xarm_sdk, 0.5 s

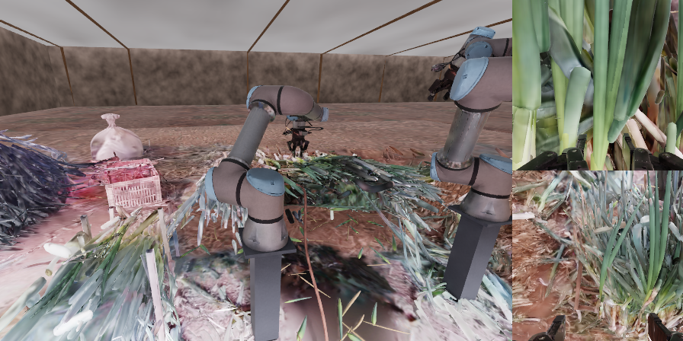R 375 -501 563, 49 0 -87, -4 100 -2, 88. L 732 68 216, 0 0 -100, -3 100 0, 42. Camera -711 627 628, 93 -19 -32, -20 -98 0
right.set_servo_cartesian([374.7, -501.0, 563.3, -178.6, 29.3, -177.2])
right.set_gripper_position(850)
left.set_servo_cartesian([732.0, 68.3, 216.3, -179.7, 0.0, -178.2])
left.set_gripper_position(411)

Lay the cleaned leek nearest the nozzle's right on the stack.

left.set_servo_cartesian([728.4, 67.1, 163.9, -177.6, -0.1, -181.0])
left.set_gripper_position(412)
